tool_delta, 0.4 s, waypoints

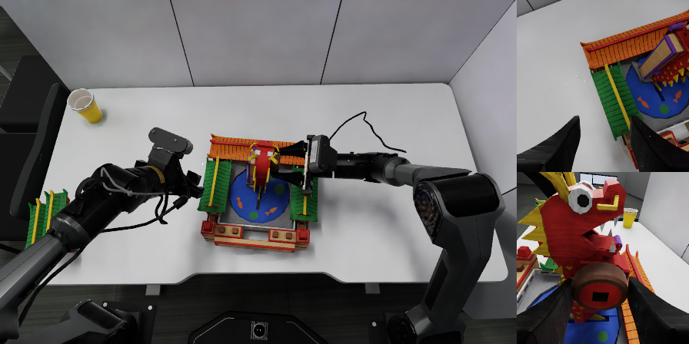R 35 704 349, -97 20 15, 13 -9 99, 51. L -167 648 296, 23 85 48, 90 0 -43, 48. Camera 852, -2 91 42, 100 2 0

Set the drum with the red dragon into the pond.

R499500502501497499459 L500500500500500500501
